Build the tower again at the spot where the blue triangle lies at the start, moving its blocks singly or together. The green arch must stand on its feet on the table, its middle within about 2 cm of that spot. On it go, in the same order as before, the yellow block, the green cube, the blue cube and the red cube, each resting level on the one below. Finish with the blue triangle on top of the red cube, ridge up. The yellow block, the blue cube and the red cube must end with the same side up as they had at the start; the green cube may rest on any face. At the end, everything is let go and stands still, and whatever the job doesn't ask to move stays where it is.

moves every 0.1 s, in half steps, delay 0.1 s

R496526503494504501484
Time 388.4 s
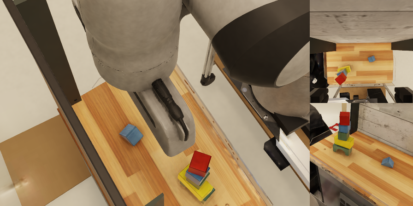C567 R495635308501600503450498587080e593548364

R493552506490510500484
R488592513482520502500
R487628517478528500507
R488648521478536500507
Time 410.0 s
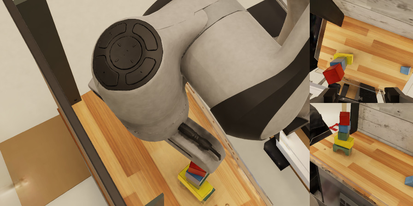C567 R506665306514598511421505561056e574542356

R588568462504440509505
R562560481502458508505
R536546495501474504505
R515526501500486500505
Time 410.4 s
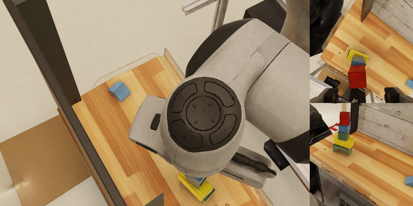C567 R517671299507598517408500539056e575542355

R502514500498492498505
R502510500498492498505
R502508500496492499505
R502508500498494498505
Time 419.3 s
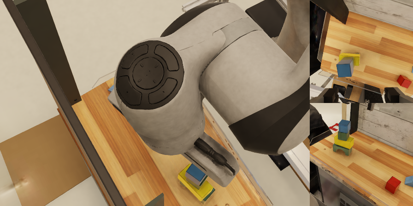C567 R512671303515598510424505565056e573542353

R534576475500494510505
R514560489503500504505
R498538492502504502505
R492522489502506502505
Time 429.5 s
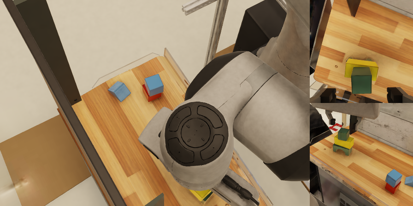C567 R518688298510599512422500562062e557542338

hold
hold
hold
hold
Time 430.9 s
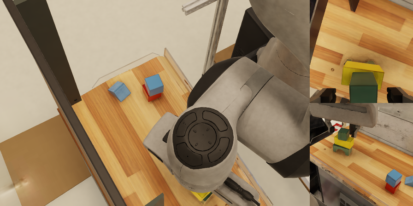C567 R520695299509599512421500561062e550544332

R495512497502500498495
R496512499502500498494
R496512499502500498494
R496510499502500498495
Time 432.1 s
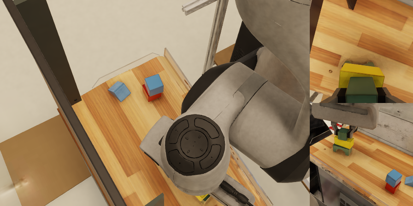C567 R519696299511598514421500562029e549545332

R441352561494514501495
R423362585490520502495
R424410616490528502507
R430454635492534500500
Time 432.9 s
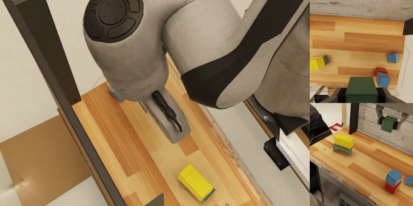C567 R497677328513599508446500584029e565541351

R515610603500540498500
R520618580501536496500
R517588543501522496500
R514554518501512496500
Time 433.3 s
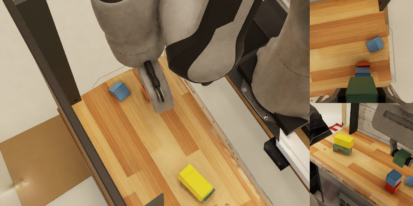C567 R498691345513599505465500594029e551543349

R504522499502506498500
R496500493
R496492489
R500490488
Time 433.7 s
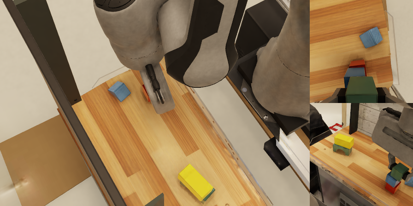C567 R499697348516599506467499595029e541545347

R502492487
R502492489
R502492491
R503492493
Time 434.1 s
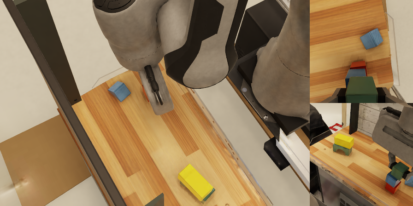C567 R498696347515599506468499595029e541545347

R503492495
R505494497
R508498498
R510500500
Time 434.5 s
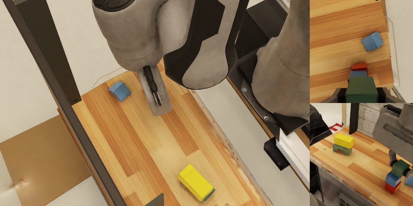C567 R498696346514599505468499595029e542545347

R506500501
R504500501
hold
hold
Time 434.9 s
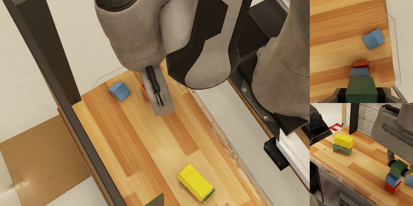C567 R499696346515599505469500595029e543544347

hold
R502506502
R506512501
R506514501
R504514501
R500514502
R498512500
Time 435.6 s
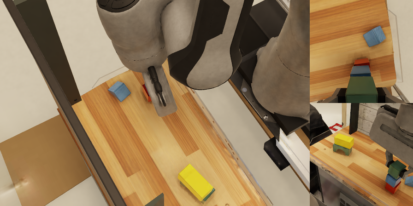C567 R500696346516599505469500595029e543544347

R496512501
R496512501
R500486502500498502540
R507462503500498500540
R507416493502500498540
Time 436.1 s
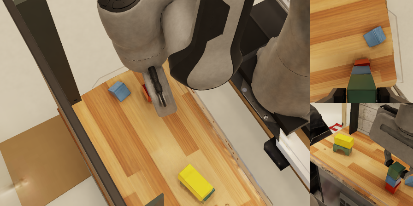C567 R500696346515599505469500595048e545544347

R505372483503502495520
R502374440511516494511
R498394400521530492508
R507456374526546499508
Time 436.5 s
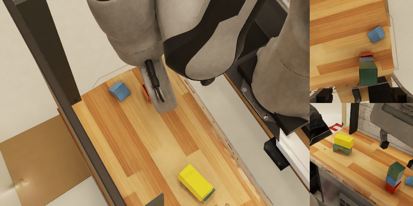C567 R501683342521598506473500596070e559541351

R515512362529558502508
R523554375526564507495
R527574390523568512495
R526580407515570515495
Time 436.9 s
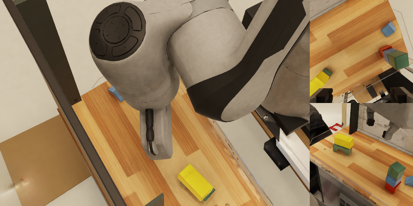C567 R505681322519597511501489599068e564541348

R528578417508572519494
R532568426502572518500
R535558434496572519500
R537546441491570518500
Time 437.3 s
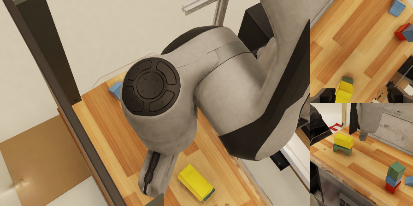C567 R509690309513599508537487592062e554543339

R538536445489568517500
R534526456488558513500
R529520463490548510500
R518514476495530505500
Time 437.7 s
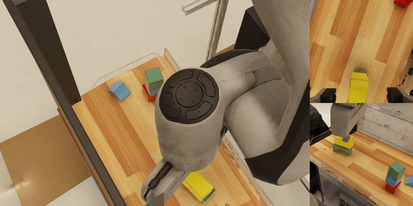C567 R515694301505600499566497575062e551544332

R505512487498514502500
R497510496
R495510497
R495510497
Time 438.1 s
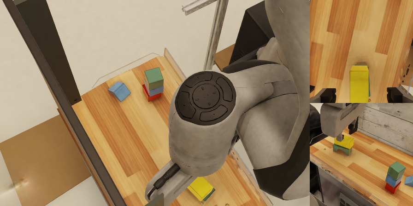C567 R517694299503600497572500570062e551544330

R495510497
R497510496
R497510496
R495506495
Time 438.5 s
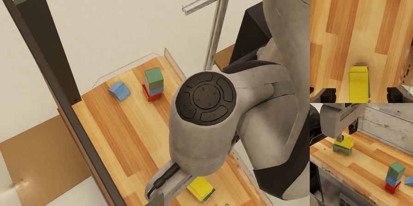C567 R517695300503600497573500569062e550545329

R495504495
R495500495
R497498496
hold
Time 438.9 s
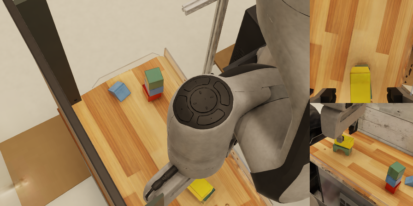C567 R516696299504600497573500568062e548545328

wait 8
R506520501
R510542500
R510560500
R508576500
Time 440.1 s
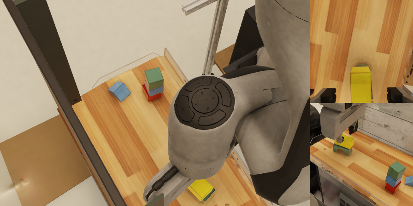C567 R517697299503600497573500568062e546547327

R504574497
R499566496
R498550492
R498534492
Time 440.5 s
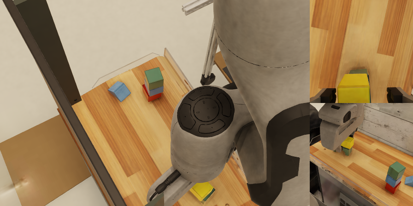C567 R517705300503600497574500568062e533553322

R498520492e456528493
R499510494e471518498
R499506494498496500495
R499506494498496500495
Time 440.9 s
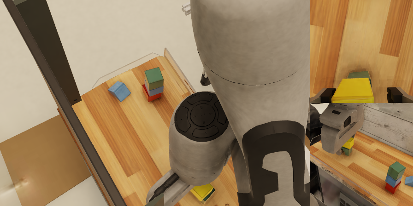C567 R517708299504600497573499568061e527556321

R500508498500498500491
R500508502500498500491
R502506500500498500495
R502504500500500500491
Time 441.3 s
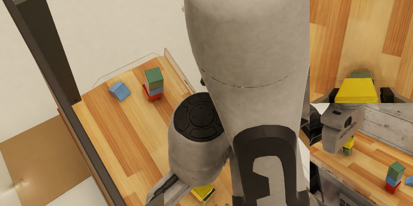C567 R517708299504600497573500569043e526557321

R500502500500500500491
R498500500500500500495
R498498500500500502491
R498498500500500502491
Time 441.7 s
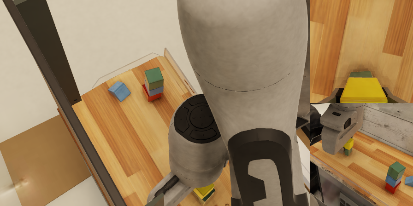C567 R517709299504600497573500569032e524558321

R498498500500500500495
R500498500500500500495
R500498500500500500495
R500498500500500500506
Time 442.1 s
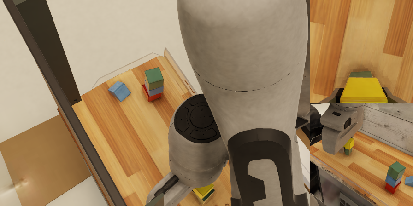C567 R517709299503600497573500569032e524558321

R498478511500492500500
R496458519498486498500
R479432535498466498500
R459406549496452499500
R443394561494438501500
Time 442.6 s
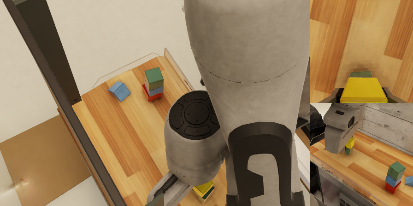C567 R516707300506600496566499575032e528555323

R443392561495432503500
R449406561497430505500
R456426562499430504500
R456452564501430504500
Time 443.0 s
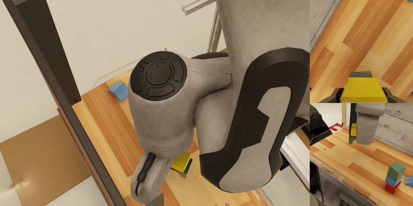C567 R505695306506600494538503592032e544546333

R454472564503428504500
R452498563505428503500
R448516557505430503500
R446548554506432501500
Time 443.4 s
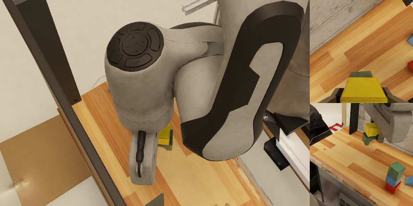C567 R496691315505600496503504600032e546544338

R444580548506434501500
R453600538506446499500
R463612530505458497500
R479586517505474495500
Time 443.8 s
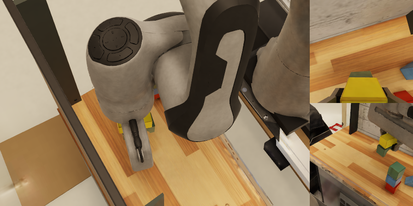C567 R489698322503600499473502596032e535548339

R489556504504484497500
R495526495504490499500
R499504494502492500500
R501494496502494502500e505496503
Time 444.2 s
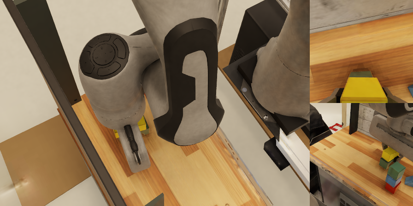C567 R486708323505600501467501594032e521555336

R504492499
R504494501
R505494503
R504494501
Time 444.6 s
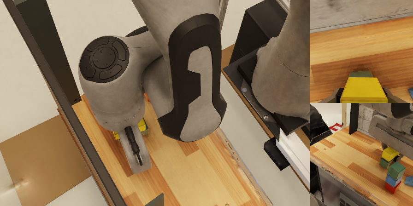C567 R486708323505600502464500593032e521555336

R504494499
R504494499
R504494499
R504494501
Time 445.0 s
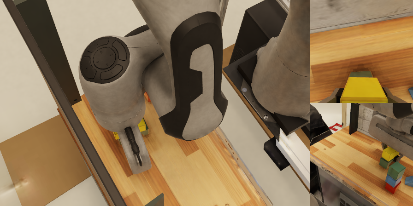C567 R486708323504600502464500593032e521555336

R504494501
R504496501
R504498501
hold
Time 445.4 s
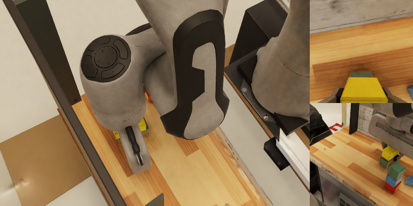C567 R486707323504600502464500593032e522555337

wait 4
R496508499
R496516499
R496518499
R496520499
R496520499
R496520499
R496520499
R496520499
R500492500498500498540
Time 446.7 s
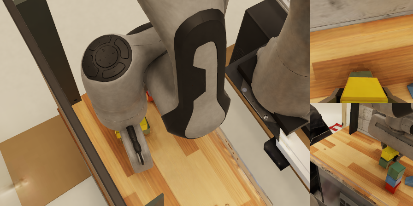C567 R487707324505600502465500593032e522554337

R504462499498500500540
R500414502498500502538
R500372508501500504517
R498342529506500511509
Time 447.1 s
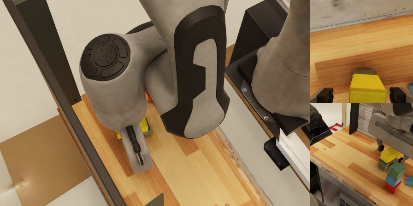C567 R487705323505600501465501594069e526553338

R500326549511500516508
R520346580515500513508
R539372602516500509508
R567436611507498496495
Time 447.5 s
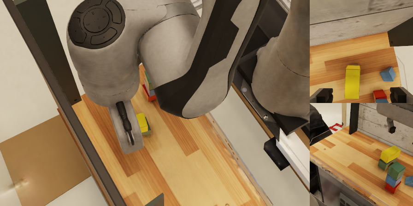C567 R484685328500600506467494594070e548543344

R588490611501498484495
R591544588493498477495
R584576562489498476495
R556564534490498482500
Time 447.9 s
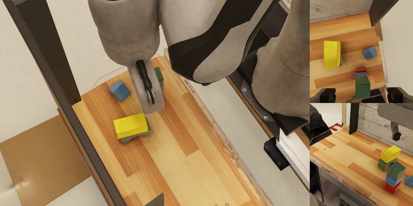C567 R494682343507599508468494594063e561541347

R529546512492498489500
R511526504493498495500
R502510500493498497500
hold
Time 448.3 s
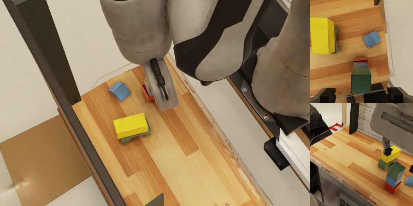C567 R500689346513599506467498595063e555542348

R496500501
hold
hold
hold
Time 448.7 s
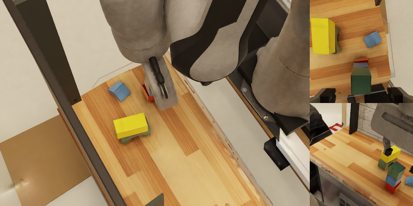C567 R499689346513599504467500594063e555542348

hold
hold
hold
R500518500500498500500
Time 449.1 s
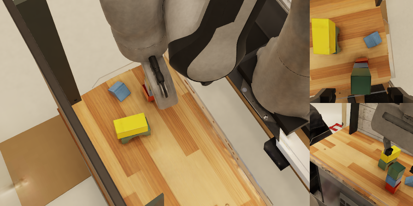C567 R499689346513599504467501594063e554542348

R502536500500496500500
R502548498
R504554499
R502546500
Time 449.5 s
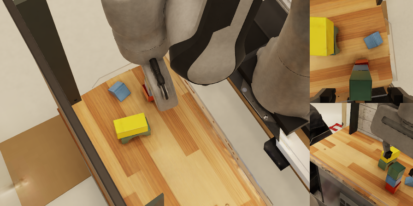C567 R499692346512599503467501594063e549543348

R498534498
R496518499
R496508499
R496500499502496502495
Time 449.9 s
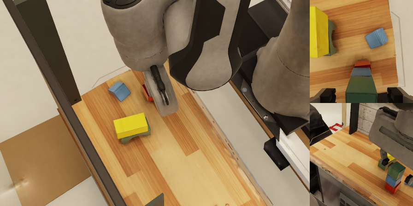C567 R500697346514599503466502594063e541545348

R498498498503498504495
R498498498502498502494
R500498500502498502494
R500498500502500502495
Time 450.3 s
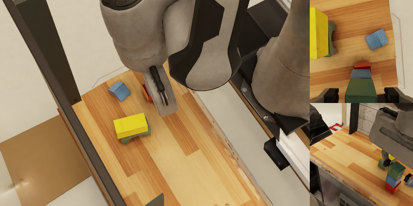C567 R499697346513599503465502594055e540545348

R500498498502500502494
R500498498502500502494
R500498500500500500495
R500498500500500500495
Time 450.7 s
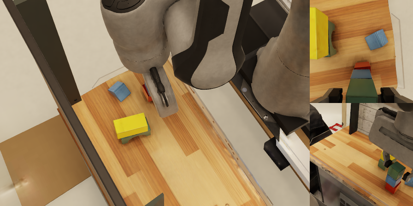C567 R499697346513599504465501594042e540545348

R499478494500500500494
R495458487502500500495
R475430456504502501495
R457406427504504501494
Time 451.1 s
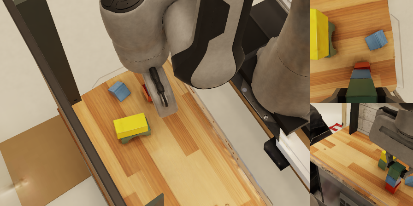C567 R499696346513599505465500594030e542545348

R451424392500508502495
R456450366496510503495
R477512386496510499507
R491564418495510495500
